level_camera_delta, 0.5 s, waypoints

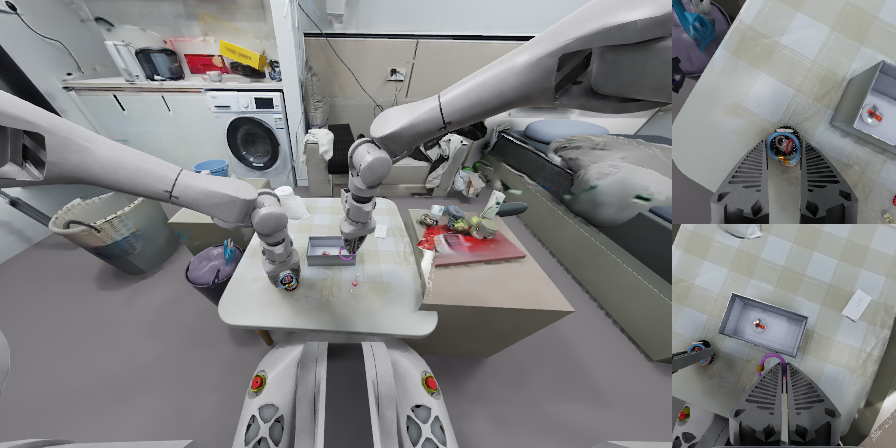R 55 491 426, -4 99 12, 95 0 31, 6. L -171 578 367, -6 99 12, 90 0 44, 62. Base. Camera 603, 0 66 75, 100 0 0

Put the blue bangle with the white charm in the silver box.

R454499560501486500496 L500502502500500500489 B499500500
